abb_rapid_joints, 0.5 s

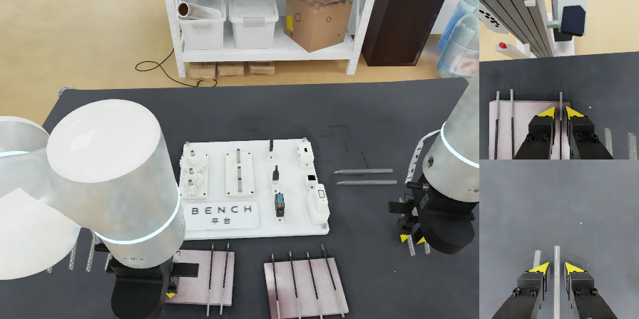R joints -21 -30 23 130 -75 31 -108, 491 -299 14, 0 0 -100, 14 99 0, 22. L joints 6 -35 -13 120 69 32 123, 393 155 24, 0 -1 -100, 7 100 -1, 14. Camera 182 24 592, 66 0 -75, -1 -100 -1
T_ROB_R: MoveAbsJ [-21.3,-29.6,23.1,129.5,-75.3,31.0,-108.4], vmax, fine, tool0;
T_ROB_R: g_MoveTo 21.8;
T_ROB_L: MoveAbsJ [5.8,-35.5,-12.5,119.8,68.8,31.7,122.7], vmax, fine, tool0;
T_ROB_L: g_MoveTo 13.9;

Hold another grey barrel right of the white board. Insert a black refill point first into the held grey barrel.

T_ROB_R: MoveAbsJ [-21.0,-29.9,23.0,129.4,-75.5,30.5,-107.5], vmax, fine, tool0;
T_ROB_R: g_MoveTo 0.0;
T_ROB_L: MoveAbsJ [5.5,-35.8,-12.3,119.4,68.8,31.2,121.9], vmax, fine, tool0;
T_ROB_L: g_MoveTo 6.8;
